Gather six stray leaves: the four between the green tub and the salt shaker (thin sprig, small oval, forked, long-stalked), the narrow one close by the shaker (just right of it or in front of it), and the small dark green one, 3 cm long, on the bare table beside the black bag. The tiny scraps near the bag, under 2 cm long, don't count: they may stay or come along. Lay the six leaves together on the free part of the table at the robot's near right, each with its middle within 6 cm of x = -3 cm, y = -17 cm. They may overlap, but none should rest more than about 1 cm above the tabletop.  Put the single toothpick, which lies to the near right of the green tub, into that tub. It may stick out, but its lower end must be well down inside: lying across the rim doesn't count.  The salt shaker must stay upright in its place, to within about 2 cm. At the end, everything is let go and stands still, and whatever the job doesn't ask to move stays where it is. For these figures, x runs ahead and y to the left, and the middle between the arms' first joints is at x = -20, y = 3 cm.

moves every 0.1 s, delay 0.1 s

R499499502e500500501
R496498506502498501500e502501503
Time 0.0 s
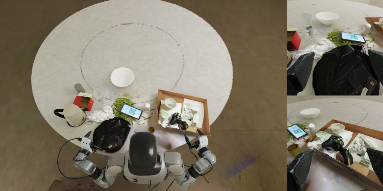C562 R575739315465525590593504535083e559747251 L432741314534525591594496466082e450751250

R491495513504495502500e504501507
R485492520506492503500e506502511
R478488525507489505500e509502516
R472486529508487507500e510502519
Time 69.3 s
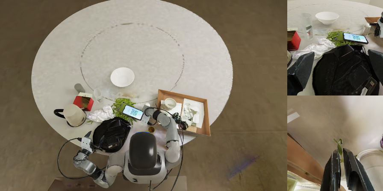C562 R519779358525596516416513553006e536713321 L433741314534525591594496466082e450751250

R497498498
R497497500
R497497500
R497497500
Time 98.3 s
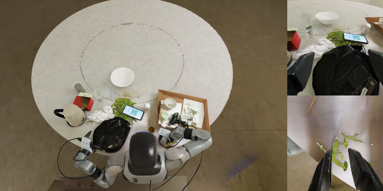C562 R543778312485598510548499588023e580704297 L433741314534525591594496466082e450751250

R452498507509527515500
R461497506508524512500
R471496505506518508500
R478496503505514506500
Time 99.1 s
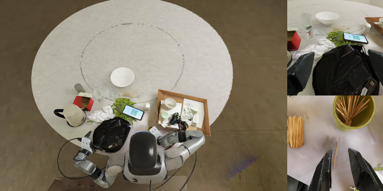C562 R523778315474590534578499562023e576717302 L433741314534525591594496466082e450751250

R497498497
R497499497
R497499497
R497499498
R497499498
R497499498
R497499498
R498499498
R498499498
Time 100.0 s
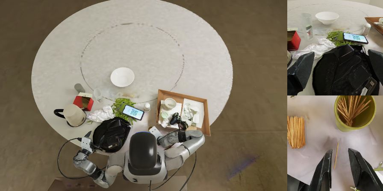C562 R522778315474590534578500562023e576717302 L433741314534525591594496466082e450751250

R499499498
R499499498
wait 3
R500501498
R501503498
R501505498
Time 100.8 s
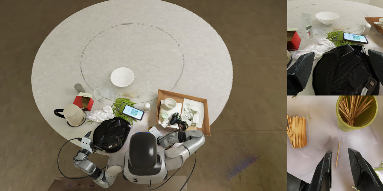C562 R522778314473591533579501562023e576718301 L433741314534525591594496466082e450751250

R502505499
R502506499
R502504500
R502505501
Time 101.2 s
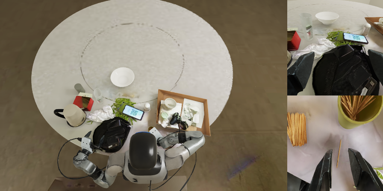C562 R522779314473591533578501562023e576718301 L433741314534525591594496466082e450751250

R501506501
R501507501
R500507501
R501506501
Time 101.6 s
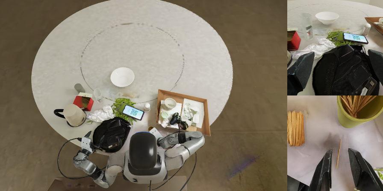C562 R522781314473591533579501562023e576720300 L433741314534525591594496466082e450751250

R501506500
R501506500
R500506500
R500507501
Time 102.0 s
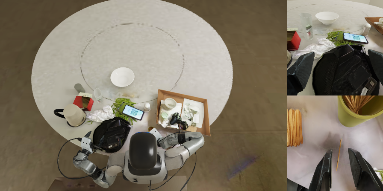C562 R522783313473591533579501562023e576721300 L433741314534525591594496466082e450751250

R501507501
R501507501
R501506500
R500500500
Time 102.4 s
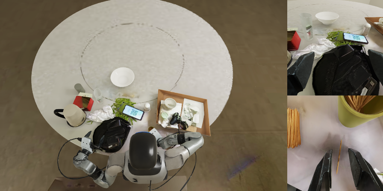C562 R522784314472590534579501562023e576722300 L433741314534525591594496466082e450751250

R500500500500500500500
hold
hold
R500502500
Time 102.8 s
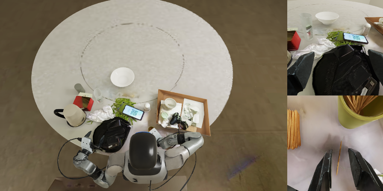C562 R522784314472590534579501562023e575722300 L433741314534525591594496466082e450751250

R500503500
R500503499500500500495
R501503499500500500495
R501503499500499499490
R501503498499499499491
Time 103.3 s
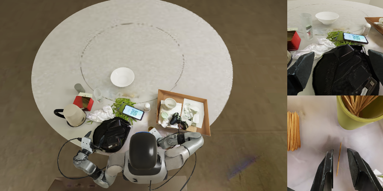C562 R522784315472589535579501561016e575722300 L433741314534525591594496466082e450751250

R501503497499499499492
R500503497499499500494
R500503497499499500495
R500503496498498500495
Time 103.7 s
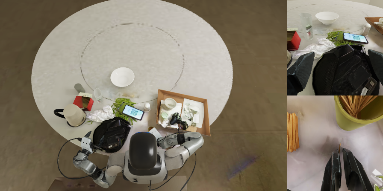C562 R522784315472589536579501561002e575722300 L433741314534525591594496466082e450751250

R501503496
R501503496
R502503497
R502503497499499499505
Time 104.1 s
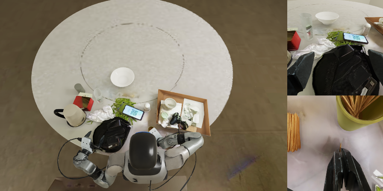C562 R521784315471589535579501561001e576722300 L433741314534525591594496466082e450751250

R502499497
R502495497
R498486494
R492478493
R493484494
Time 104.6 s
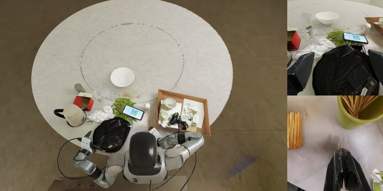C562 R521781314472590534579501561001e576721300 L433741314534525591594496466082e450751250

R497493495
R499499498
hold
hold
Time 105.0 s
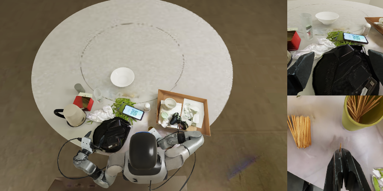C562 R520779313472590534579501561001e576720300 L433741314534525591594496466082e450751250

R495496496503497504500
R491492492506495509500
R482481493513492517500
R476474496519490523500
R477459512528492527500
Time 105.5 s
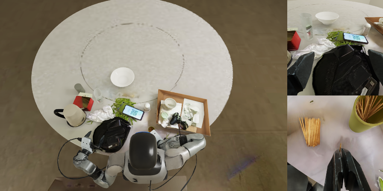C562 R516775310456580540574507567001e579720295 L433741314534525591594496466082e450751250

R482448527534496528500
R492446541537503526500
R500451546538509524500
R507470541533511519500
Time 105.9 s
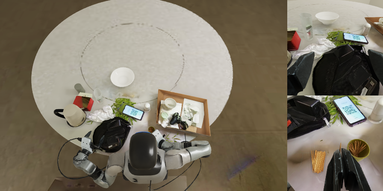C562 R513761320439548563574505568001e582720288 L433741314534525591594496466082e450751250

R507484532529510516500
R506496521521507511500
R505500513515505507500
R504501506508502503500
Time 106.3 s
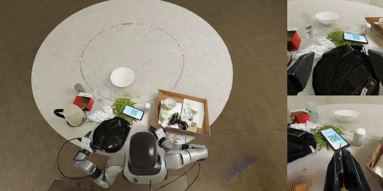C562 R514757331442513580581501558001e580728285 L433741314534525591594496466082e450751250

R502500501504500501500
hold
R499499498
R499500498
